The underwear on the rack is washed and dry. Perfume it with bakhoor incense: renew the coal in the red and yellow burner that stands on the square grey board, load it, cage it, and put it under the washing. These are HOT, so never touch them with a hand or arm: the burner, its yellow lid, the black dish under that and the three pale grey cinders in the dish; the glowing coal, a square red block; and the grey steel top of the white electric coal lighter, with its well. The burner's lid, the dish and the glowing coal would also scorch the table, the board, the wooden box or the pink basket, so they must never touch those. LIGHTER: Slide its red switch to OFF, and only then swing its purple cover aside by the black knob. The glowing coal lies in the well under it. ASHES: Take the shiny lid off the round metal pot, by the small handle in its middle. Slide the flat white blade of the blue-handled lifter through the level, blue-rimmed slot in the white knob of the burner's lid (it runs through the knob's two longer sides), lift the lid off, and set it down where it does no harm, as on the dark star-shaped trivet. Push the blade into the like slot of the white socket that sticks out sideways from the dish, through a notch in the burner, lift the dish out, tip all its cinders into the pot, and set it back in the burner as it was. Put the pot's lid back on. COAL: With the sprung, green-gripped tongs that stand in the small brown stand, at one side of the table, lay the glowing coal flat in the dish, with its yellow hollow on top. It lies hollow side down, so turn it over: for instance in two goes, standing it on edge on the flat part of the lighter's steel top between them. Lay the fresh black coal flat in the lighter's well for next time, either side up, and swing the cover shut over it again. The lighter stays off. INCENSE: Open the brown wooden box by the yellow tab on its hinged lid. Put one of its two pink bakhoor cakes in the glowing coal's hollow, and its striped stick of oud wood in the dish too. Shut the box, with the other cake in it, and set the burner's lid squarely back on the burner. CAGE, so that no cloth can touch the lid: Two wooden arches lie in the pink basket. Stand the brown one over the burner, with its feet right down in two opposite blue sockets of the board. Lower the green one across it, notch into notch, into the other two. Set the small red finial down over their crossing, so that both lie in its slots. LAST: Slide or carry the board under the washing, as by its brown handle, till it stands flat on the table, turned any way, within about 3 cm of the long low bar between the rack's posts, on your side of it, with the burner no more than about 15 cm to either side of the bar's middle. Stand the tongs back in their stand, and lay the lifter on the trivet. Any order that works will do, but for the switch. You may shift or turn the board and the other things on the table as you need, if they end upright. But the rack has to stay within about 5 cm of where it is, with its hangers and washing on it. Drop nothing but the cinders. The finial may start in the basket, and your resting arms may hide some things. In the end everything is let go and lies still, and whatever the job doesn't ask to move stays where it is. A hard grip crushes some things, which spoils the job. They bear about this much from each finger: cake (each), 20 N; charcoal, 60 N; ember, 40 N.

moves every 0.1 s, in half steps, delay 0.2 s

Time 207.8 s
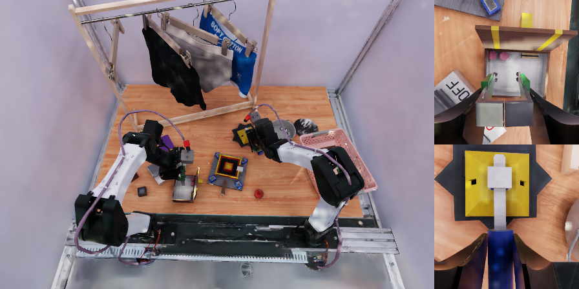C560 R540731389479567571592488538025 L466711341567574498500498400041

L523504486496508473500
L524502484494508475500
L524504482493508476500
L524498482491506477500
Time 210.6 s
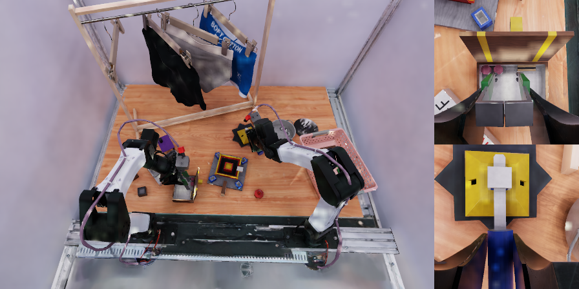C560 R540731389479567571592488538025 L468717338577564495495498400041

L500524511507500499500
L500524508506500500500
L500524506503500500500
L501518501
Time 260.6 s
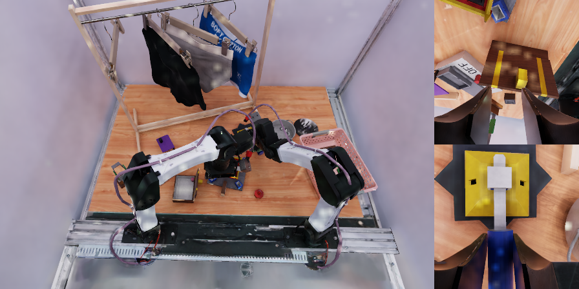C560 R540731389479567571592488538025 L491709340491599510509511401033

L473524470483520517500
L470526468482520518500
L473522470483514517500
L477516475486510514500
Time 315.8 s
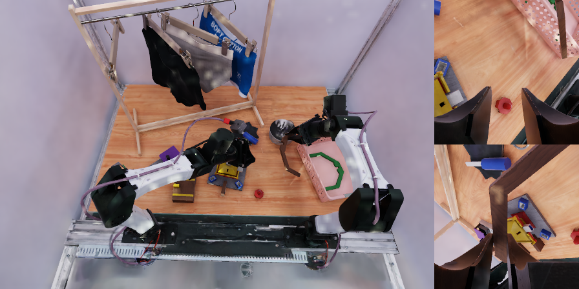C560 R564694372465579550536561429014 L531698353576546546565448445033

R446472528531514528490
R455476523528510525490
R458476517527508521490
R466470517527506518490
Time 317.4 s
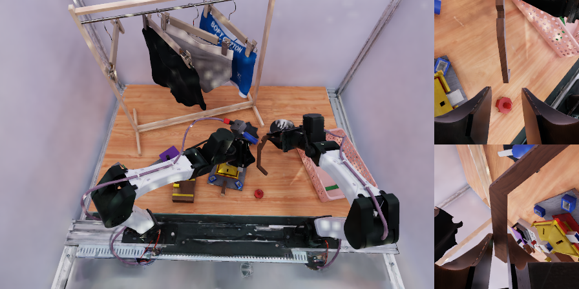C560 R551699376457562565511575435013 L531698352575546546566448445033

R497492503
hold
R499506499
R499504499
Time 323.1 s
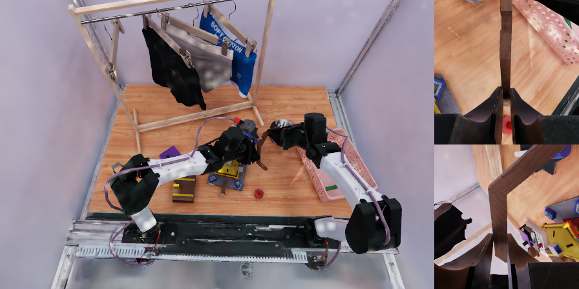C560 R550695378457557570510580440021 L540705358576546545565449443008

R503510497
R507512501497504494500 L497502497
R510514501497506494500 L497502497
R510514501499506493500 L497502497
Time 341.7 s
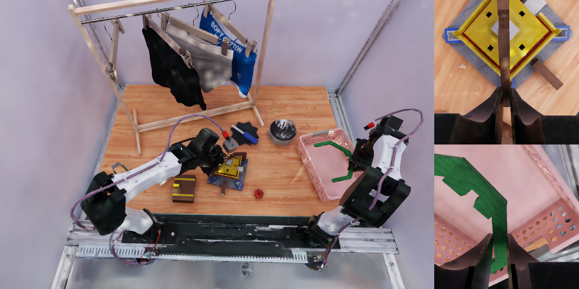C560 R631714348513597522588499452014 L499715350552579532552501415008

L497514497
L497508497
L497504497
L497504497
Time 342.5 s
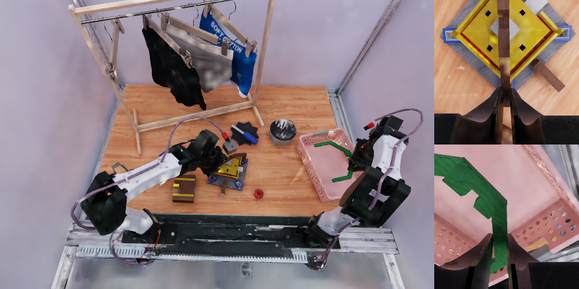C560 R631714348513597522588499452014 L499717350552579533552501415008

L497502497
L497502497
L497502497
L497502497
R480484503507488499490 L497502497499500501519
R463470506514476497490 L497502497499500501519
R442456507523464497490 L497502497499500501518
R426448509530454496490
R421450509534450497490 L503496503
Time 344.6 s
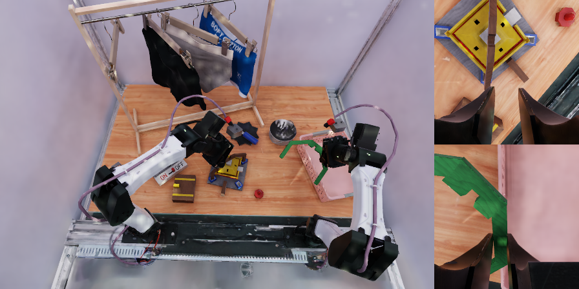C560 R594699352483575564596498527014 L506700348551584518562478425026

R419480519540448497490 L564462465449484494500
R418482520540446497490 L564468465449484494500
R417482519541446499490 L565472463449484494500
R421484520541448499490 L545478466462490496500
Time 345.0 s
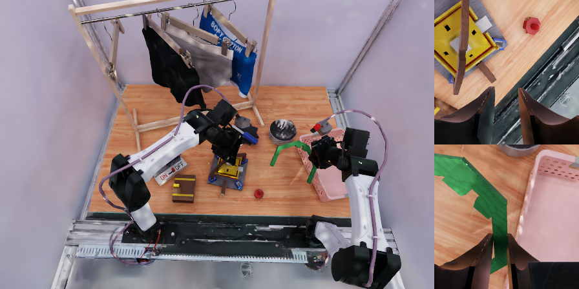C560 R582698354466565568585491551014 L517694346553585502568459440026

R419484519541448499490 L527482470476494496500
R418484520541446499490 L511484475489500497500
R417484519544446498490 L508484480494502497500
R418486517544446498490 L510484484
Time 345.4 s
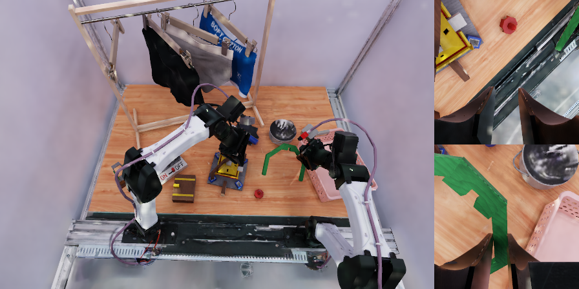C560 R571698355450556567571481568014 L520694344553584494571452449026

R417490516544446498490 L508484486499504496500
R418488517544446498490 L510484490500504494500
R418490517545446500490 L506488494
R421496514542448500490 L503492500
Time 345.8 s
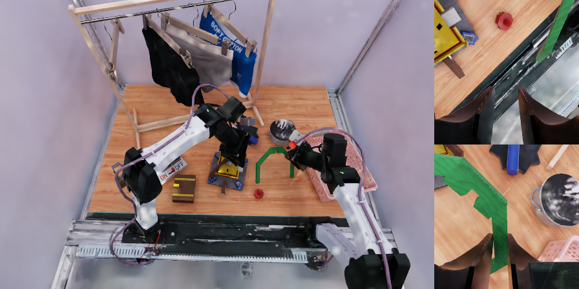C560 R560700357436546561552469579014 L521693343554584492570450449026

R428498510538454501490 L501494501
R438492509535460501490 L501494501
R449492509531466503490
R458494506527472501490
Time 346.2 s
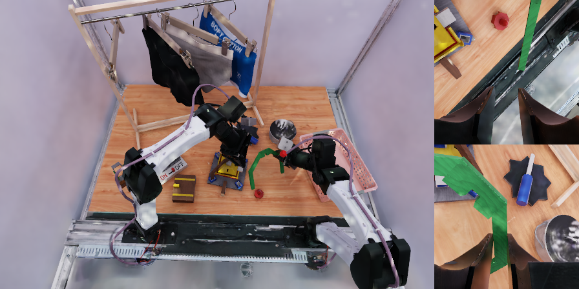C560 R551702358425540552536458583014 L522692342555583492570449449026

R465498501523474503490
R467500499520478503490
R470500496517480503490
R470502496516480501490
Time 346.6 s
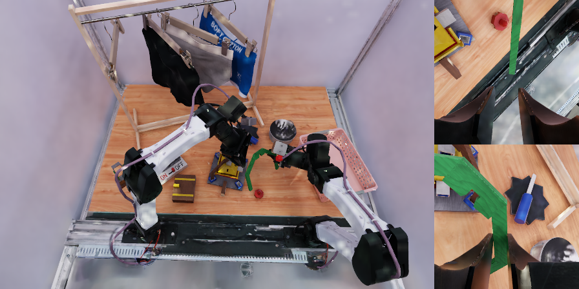C560 R547703360420536548528451583014 L522692343555583492570449449026

R470502496514480503490
R476502496511482503490
R482500493508486503490
R486496492508490503490
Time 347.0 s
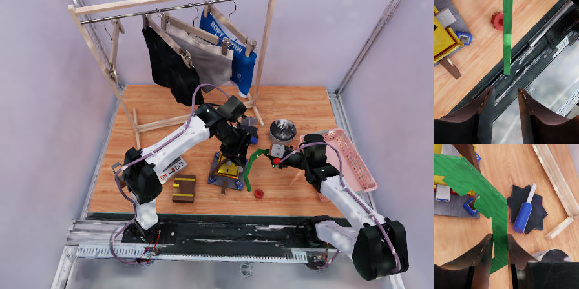C560 R544704360418535546524448582014 L522692342555583492570449449026

R487496490507490504490
R487496490506492503490
R490498490506492503490
R491496492503494503490
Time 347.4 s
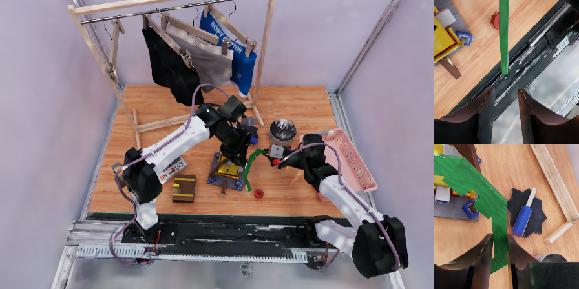C560 R543704360417534544522446582014 L522692342555583492570449449026

R494496494
R497494497
R499496499
hold
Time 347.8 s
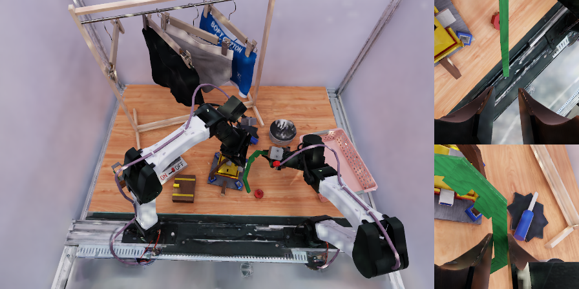C560 R542704359416532543520446582014 L522692342555583492570449449026

hold
hold
hold
hold
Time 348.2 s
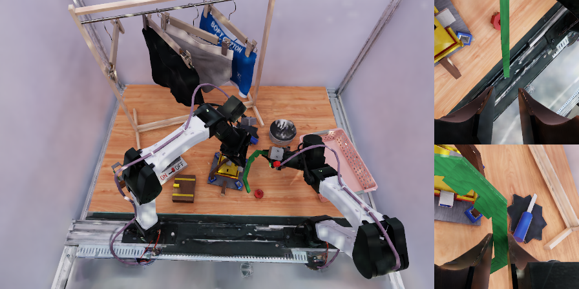C560 R542703359415532543520445581014 L522692342555583492569449449026

L511516500
L523528500503500500500
L523530500
L521542499
L514548503497496506500
L513552504497494508500
L508546506497496508500
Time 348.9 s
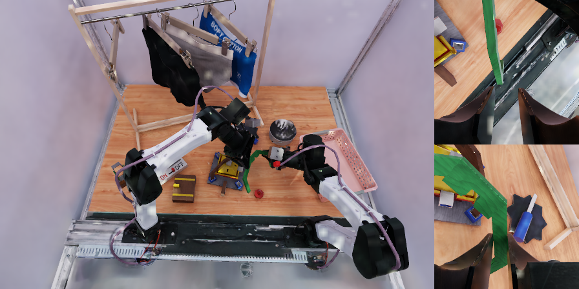C560 R542703359415532543520445581014 L526693341557582493567449446026

L508548506497496508500
L507552504496496510500
L507558504496496510500
L508560503494496511500
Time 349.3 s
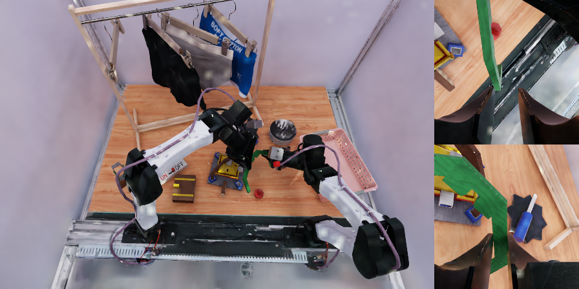C560 R542703359415532543520445581014 L527694341558581494567449446026

L510560504494496511500
L507556504493496510500
L503554506494496511500
L500550506494496511500
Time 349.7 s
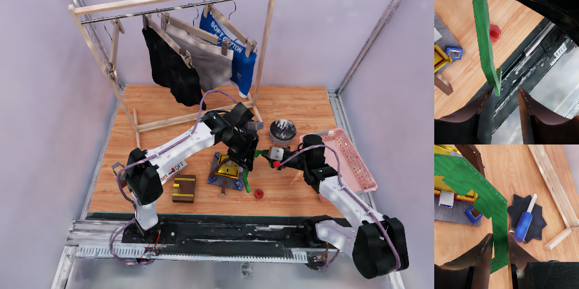C560 R542703359415532543520445581014 L529696341558581494567448446026

L497548506494496511500
L499546504494496511500
L499548504494496511500
L497544503494498511500
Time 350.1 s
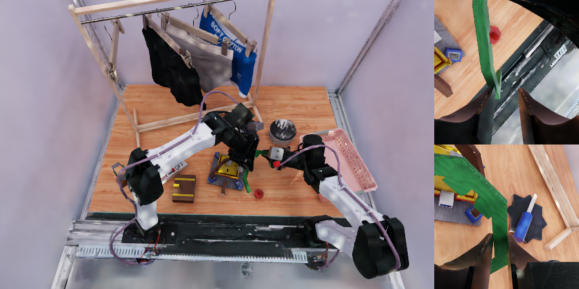C560 R543704359416532543520446581014 L529697341558582494567449447026

R499494501 L497534503496498507500
R494484503 L499520504
R492480503506496506490 L499512504
R492478503506496506490 L500506503
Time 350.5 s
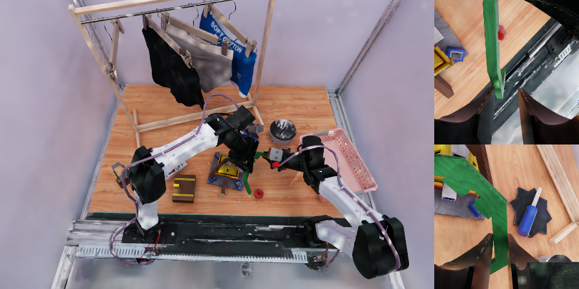C560 R543706359417535543520447582014 L529702341554584493570450449026

R497486503 L500492500
R500492503 L500482500
R500494503 L500482500
R501496504 L500482500
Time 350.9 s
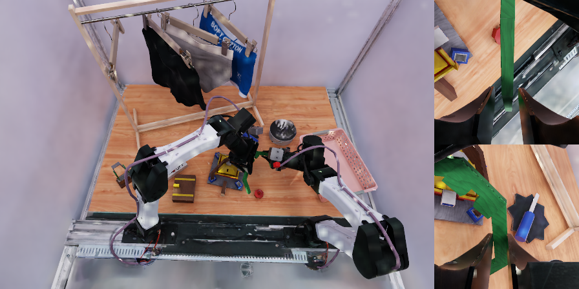C560 R542704359415532542520446582014 L529705341553584492571451449026

R503496503 L499482499
R503498503 L500484500
L500484500
L500484500
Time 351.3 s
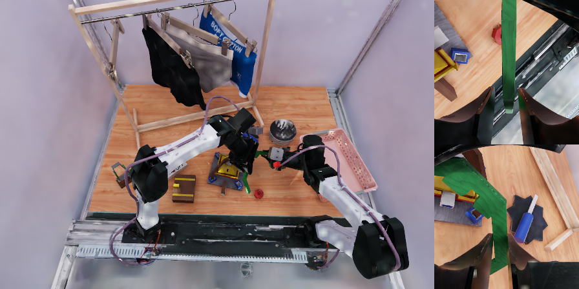C560 R542703359415531542520445581014 L529705341553584492571451449026

R503504500 L499484499
R503502500 L500486500
R503504500 L500490500
R503504500 L500496500
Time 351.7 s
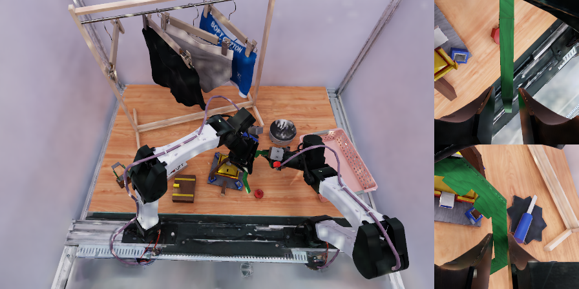C560 R542703359415531542520445581014 L529703341554584493570450449026

R503504500
R501504501
hold
hold
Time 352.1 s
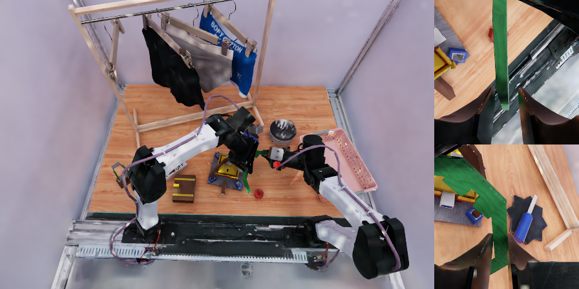C560 R542703359415532542520445581014 L529702341555583493569450449026

hold
L500502500500500503474
L500502500500500503474
L500502500501500501484
L500504500500500500493
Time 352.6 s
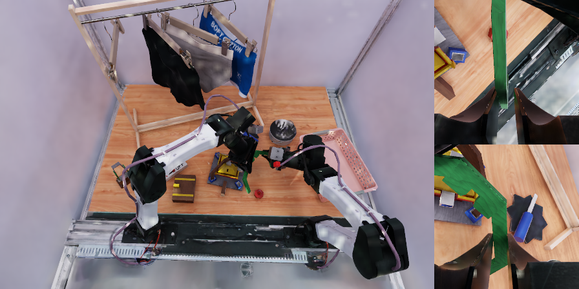C560 R542703359415532543520445581014 L529702341555583493570450449008

R501504499 L500506500500500500493
R501504499 L501504499500500500493
L500504500
L501504499
L500504500
L500504500
R501504499 L500504500
L500504500
L501504499
R499504499 L501504499
L500504500
hold
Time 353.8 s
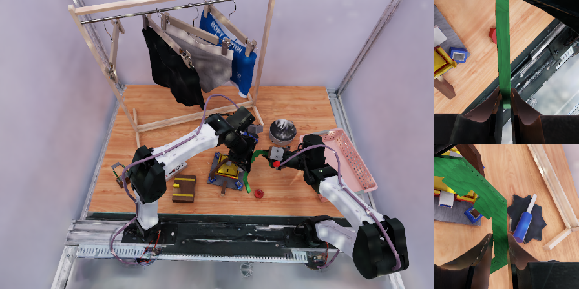C560 R542703359415532543520445581014 L529702341555583493570450449008

R500502500500500500517
R499502499500500500517
R499500499500500500516
hold
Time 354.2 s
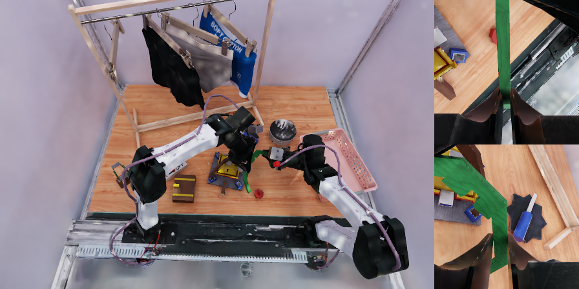C560 R542703359416532543520445581028 L529702341555583493570450449008

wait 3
R517496491
R531490483
R538486476
R527490479
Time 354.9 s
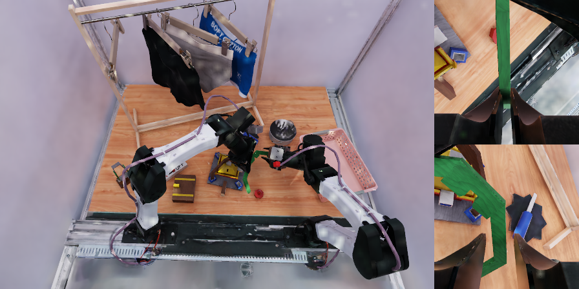C560 R544703359416532544521445581030 L529703341555584493570450449008

R518496476496492501500
R514498477496492501500
R517492480496492501500
R516484482500492503500
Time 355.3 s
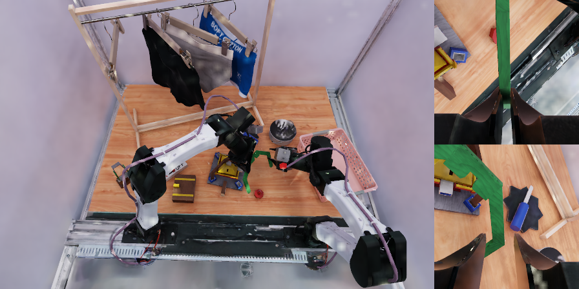C560 R549702357417533545522446581030 L529703341555584493570450449008

R511480483501492501500
R510476484503492503500
R508474486503492503500
R508476489503494503500
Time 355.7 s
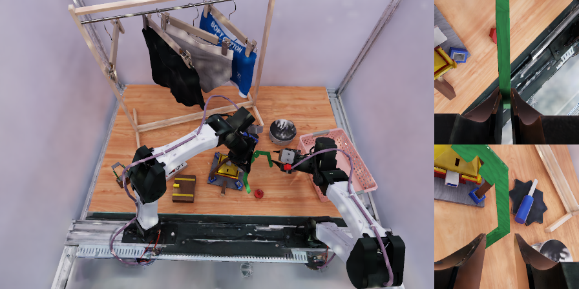C560 R552702355417534544521446582030 L529703341555584493570450449008

R503478492503494503500
R499480493503494503500
R497478494504494504500
R496478496504494504500
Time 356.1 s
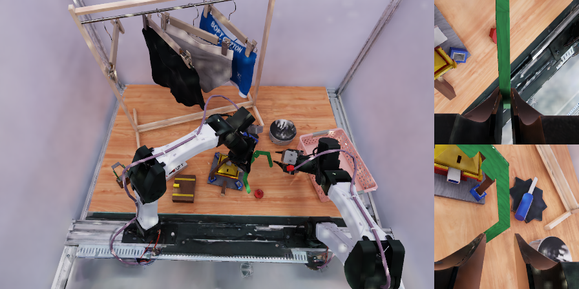C560 R553702354417535544521446582030 L529703341555584493570450449008

R497478497504494504500
R497482497503496503500
R499488499
R499496499
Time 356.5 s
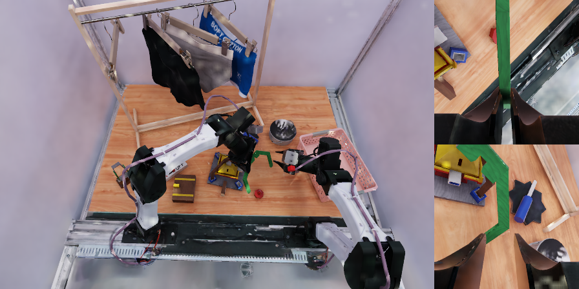C560 R553700354416533543520445581030 L529703341555584493570450449008

R499500499
hold
hold
hold
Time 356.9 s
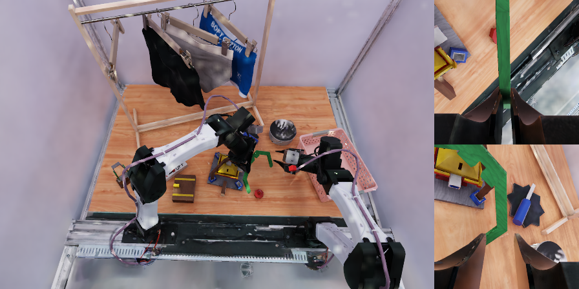C560 R553699354415532542520445581030 L528702341554584493570450449008

L484472513500488503493
L468444527501476507493
L455422540500462511493
L444412545500450514493
L436422538499444518493
L435436528496442521493
L438450523494442523493
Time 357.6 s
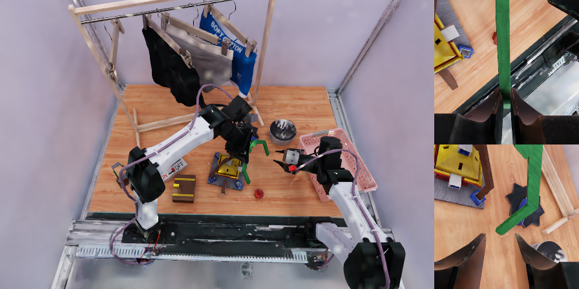C560 R553699354415532542520445581030 L524690348553585505579453461008

L439456521496440521493
L441464523497438520493
L443468523497438520493
L446470520501438518493
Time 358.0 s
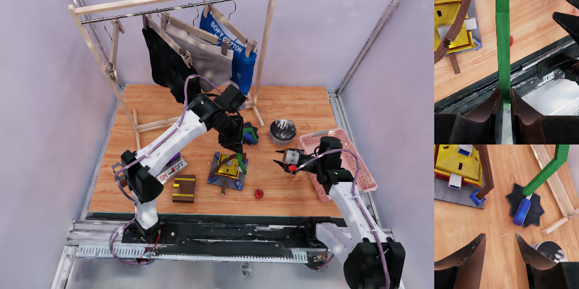C560 R553699354415532542520445581030 L518680352543588518590459484008

L449472520504438518493
L455488517503436520493
L458496511506436520493
L467508504507438521493
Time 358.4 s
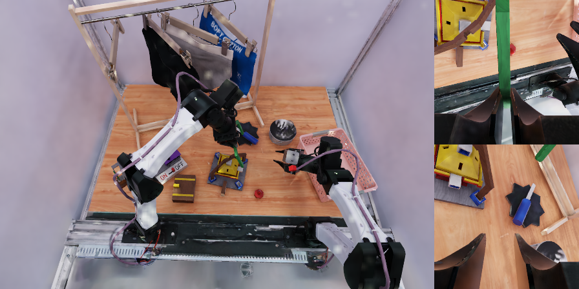C560 R553699354415532542520445581030 L513676354534590528593464505008

L473520496510440521493
L480538489511440523493
L484558482513440527493
L490578476510448530493
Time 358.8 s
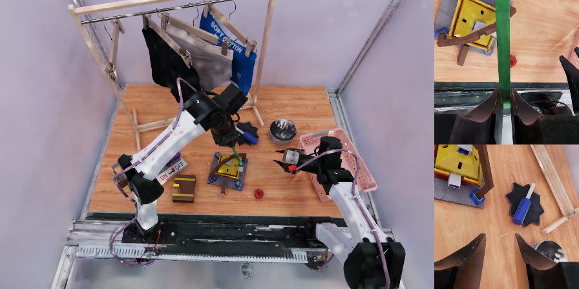C560 R553699354416533543520445581030 L512677353519590538591469527008

L497582477509456528493
L497580483507462527493
L494568494507470524493
L494568500506476523493
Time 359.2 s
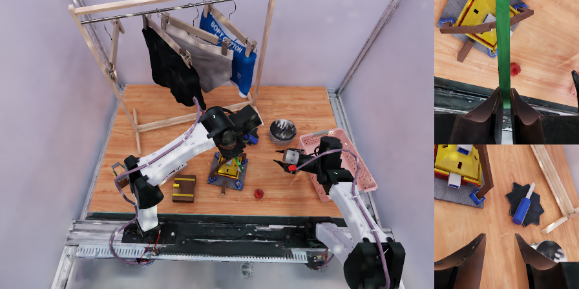C560 R553699354416533543520445581030 L514686346504591542587476544008

L490568501504482524493
L490564501504486521493
L493556504504490518493
L493552507504494516493
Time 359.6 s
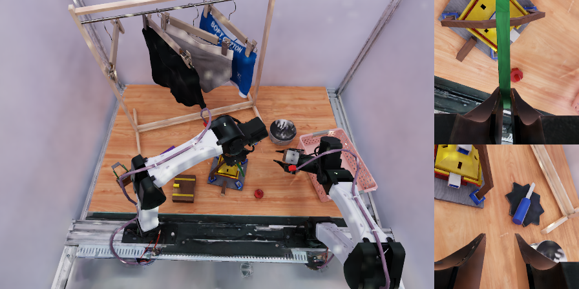C560 R553699354416533543520445581030 L515692345497591542585480549008

L493548510504494516493
L493548510504496516493
L492546509506496514493
L490548510506496514493
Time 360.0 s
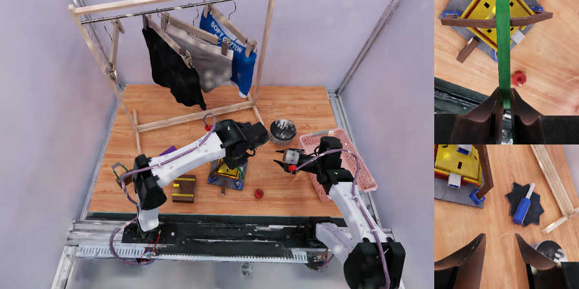C560 R553699354416533543520445581030 L515694345496591542584481550008

L489544509506496514493
L490532510506496511493
L490524510506496511493
L489522509506496511493
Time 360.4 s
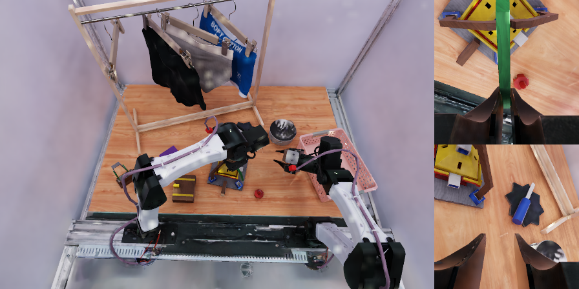C560 R553699354416532543520445581030 L515698345495591542584481550008

L487522507506496514493
L486522506506496514493
L486522506504498513493
L489520503500498511493
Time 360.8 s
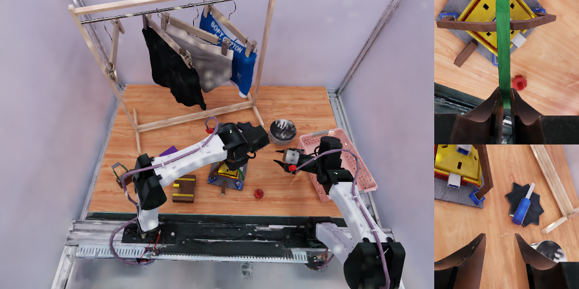C560 R553699354416532543520445581030 L515699345494590544584481551008

L492514503500500508493
L496506501
hold
L499496499
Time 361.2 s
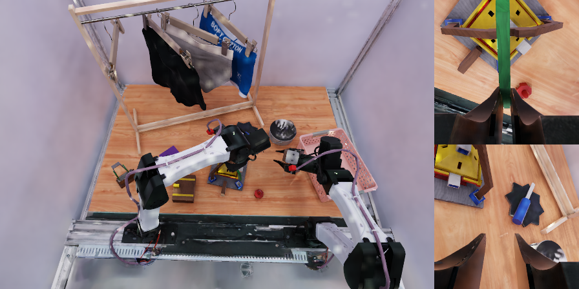C560 R553699354416532543520445581030 L514701346490589544585485551008

L500496497
L500496497
L500496497
L499496499
L500496497
L500496497
L500496497
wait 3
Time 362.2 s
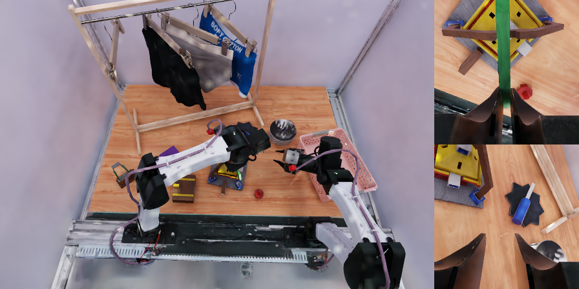C560 R553699354416532543520445581030 L514701346489589544585485551008

L503508500496500504493
L504518501493498510493
L508526506490498513493
L513534507490498516493
L508534506490498513493
